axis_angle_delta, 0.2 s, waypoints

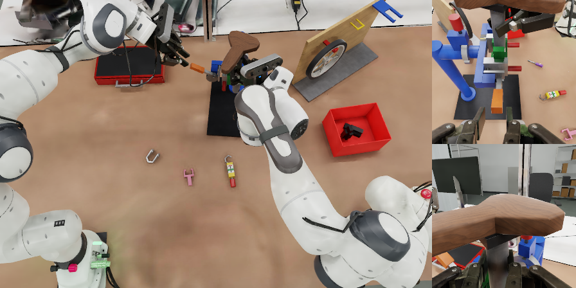R 516 -82 405, 89 37 -26, 39 -92 0, 28. L 538 93 400, -8 -63 -77, -99 14 0, 31. Camera -164 24 1267, 41 -2 -91, -6 -100 -1

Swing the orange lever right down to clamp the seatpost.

right position: 0.1 -0.2 0.1; rotation: 0.84 -0.23 -0.50 0.3; gripper: 0.0
left position: 0.0 0.0 0.0; gripper: 3.1
